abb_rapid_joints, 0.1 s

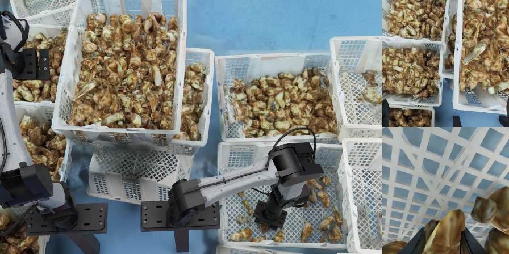R joints -74 178 84 -6 10 -47, 51 -429 33, -22 12 -97, -44 -90 -1, 29. L joints 13 77 99 -83 6 11, 276 197 702, 49 1 -87, 1 -100 -1, 98. Camera -352 -164 1627, 44 -2 -90, -4 -100 0
T_ROB_R: MoveAbsJ [-73.6,178.1,83.9,-6.2,10.0,-46.6], vmax, fine, tool0;
T_ROB_R: g_MoveTo 29.0;
T_ROB_L: MoveAbsJ [13.4,76.8,98.9,-83.5,5.7,11.5], vmax, fine, tool0;
T_ROB_L: g_MoveTo 98.2;

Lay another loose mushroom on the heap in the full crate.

T_ROB_R: MoveAbsJ [-73.4,178.1,84.0,-6.4,10.0,-46.5], vmax, fine, tool0;
T_ROB_R: g_MoveTo 23.2;
